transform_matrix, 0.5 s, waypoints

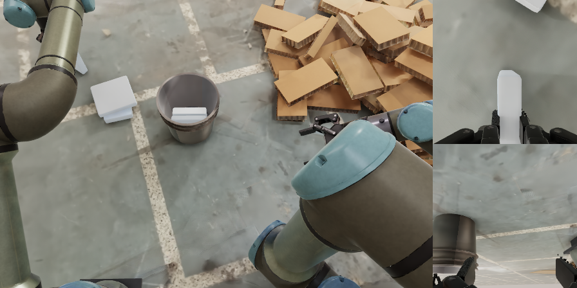R 380 -247 202, 0 84 -54, -100 0 0, 87. L 830 496 108, 0 0 -100, -79 61 0, 22. Camera -4 -18 1017, 44 0 -90, -1 -100 0
right matrix: -0.001 -1.000 0.001 0.380 -0.536 0.001 0.844 -0.247 -0.844 0.001 -0.536 0.202; gripper: 0.087
left matrix: -0.612 -0.791 -0.003 0.830 -0.791 0.612 -0.002 0.496 0.003 0.001 -1.000 0.108; gripper: 0.022

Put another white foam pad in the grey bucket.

left matrix: -0.448 -0.894 -0.005 0.796 -0.894 0.448 -0.003 0.438 0.005 0.003 -1.000 0.183; gripper: 0.000
